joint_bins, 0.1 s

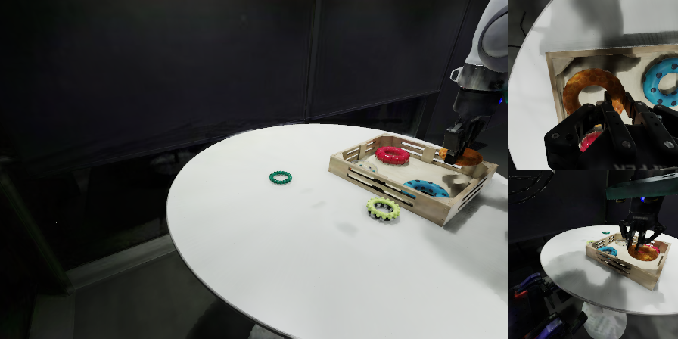R joints -5 9 -13 -130 1 139 -17, 510 -154 77, 0 1 -100, 0 100 1, 25. Camera 292 542 365, 76 -43 -49, -51 -86 -4

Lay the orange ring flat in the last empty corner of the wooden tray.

128 131 128 128 129 131 128 1
